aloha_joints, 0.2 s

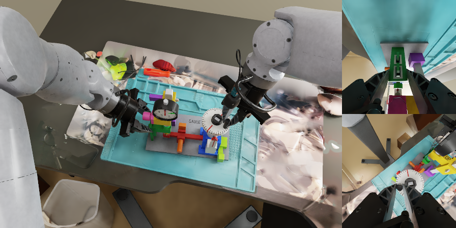R joints 34 -78 -59 -81 61 -22 60, 404 -52 191, -24 25 -94, 69 72 1, 12. L joints -26 -71 92 -88 85 36 36, 416 145 90, 2 -64 -77, 100 3 0, 36. Camera 83 40 790, 47 7 -88, 16 -99 0
[-0.460, -1.243, 1.603, -1.530, 1.488, 0.631, 0.620, 0.44, 0.586, -1.356, -1.035, -1.410, 1.070, -0.376, 1.047, 0.14]

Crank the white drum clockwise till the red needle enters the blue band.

[-0.460, -1.243, 1.603, -1.530, 1.488, 0.631, 0.620, 0.00, 0.593, -1.359, -1.032, -1.428, 1.071, -0.366, 1.037, 0.00]
